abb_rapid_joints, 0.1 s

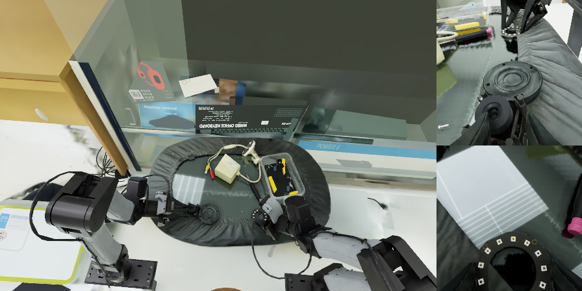R joints 28 77 11 18 -19 -19, 214 -134 14, 41 59 -70, 82 -58 -1, 54. L joints -4 99 14 31 72 58, 202 135 45, 11 -96 -25, -99 -9 -8, 28. Camera -86 14 893, 56 3 -83, 8 -100 2
T_ROB_R: MoveAbsJ [28.0,76.7,11.1,17.8,-19.1,-19.2], vmax, fine, tool0;
T_ROB_R: g_MoveTo 53.9;
T_ROB_L: MoveAbsJ [-4.0,99.1,13.7,30.6,72.3,58.4], vmax, fine, tool0;
T_ROB_L: g_MoveTo 28.3;

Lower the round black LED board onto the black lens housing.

T_ROB_R: MoveAbsJ [28.0,76.7,11.1,17.8,-19.2,-19.3], vmax, fine, tool0;
T_ROB_R: g_MoveTo 50.0;
T_ROB_L: MoveAbsJ [-4.3,101.1,12.9,28.2,64.6,56.9], vmax, fine, tool0;
T_ROB_L: g_MoveTo 20.1;
